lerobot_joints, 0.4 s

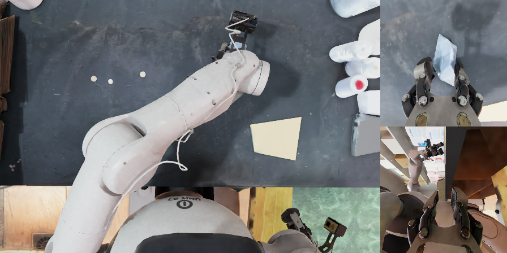R joints 14 91 -49 -108 64 -44 87, 26 -332 1, 90 44 0, 0 0 -100, 31. L joints 150 113 -138 -53 -72 39 -35, 510 -144 23, 40 -9 -91, -23 -97 0, 53. Camera 303 3 860, -1 -2 -100, 1 -100 2
{"right_j1.pos": 13.7, "right_j2.pos": 91.4, "right_j3.pos": -48.6, "right_j4.pos": -107.8, "right_j5.pos": 63.7, "right_j6.pos": -44.2, "right_j7.pos": 87.2, "right_grip.pos": 26, "left_j1.pos": 149.6, "left_j2.pos": 113.1, "left_j3.pos": -137.6, "left_j4.pos": -53.2, "left_j5.pos": -72.3, "left_j6.pos": 38.6, "left_j7.pos": -34.7, "left_grip.pos": 44}

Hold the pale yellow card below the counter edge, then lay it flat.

{"right_j1.pos": 13.7, "right_j2.pos": 91.4, "right_j3.pos": -48.6, "right_j4.pos": -107.8, "right_j5.pos": 63.7, "right_j6.pos": -44.2, "right_j7.pos": 87.2, "right_grip.pos": 25, "left_j1.pos": 147.8, "left_j2.pos": 112.9, "left_j3.pos": -138.4, "left_j4.pos": -54.3, "left_j5.pos": -72.7, "left_j6.pos": 39.2, "left_j7.pos": -35.2, "left_grip.pos": 30}
